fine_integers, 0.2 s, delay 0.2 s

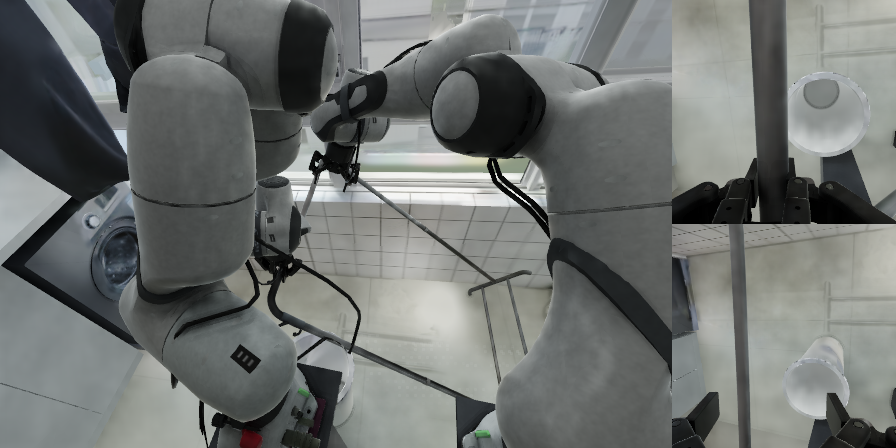R 581 241 1187, -10 31 -95, 2 -95 -31, 88. L 317 349 1052, -11 16 -98, 1 -99 -17, 24. Camera -107 0 1809, 64 22 -74, 22 -97 -10
58054,24062,118667,-28204,-568,1380,8834,31728,34888,105197,-29701,-297,1677,2371

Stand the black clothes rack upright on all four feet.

58066,25023,118097,-27955,-770,1889,8838,32077,28549,109468,-30034,-592,1559,0
